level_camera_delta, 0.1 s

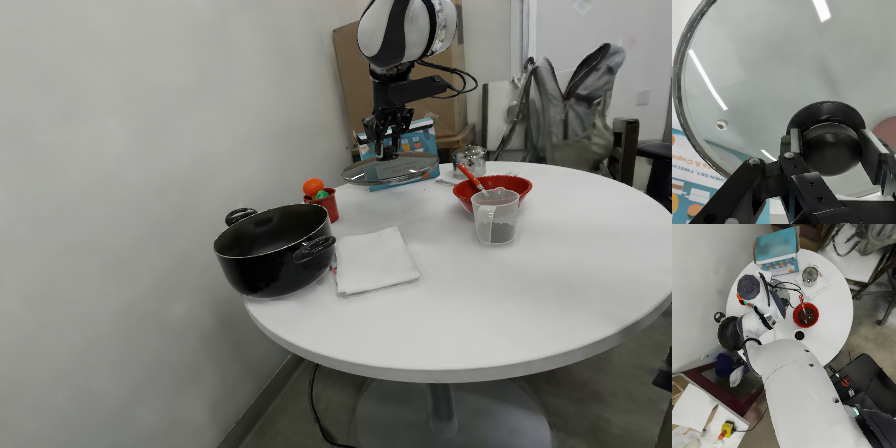R 90 177 809, -15 96 24, -87 -2 -49, 45. Camera 345, -9 39 92, 98 22 0

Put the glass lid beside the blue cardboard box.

R504563504502498499459
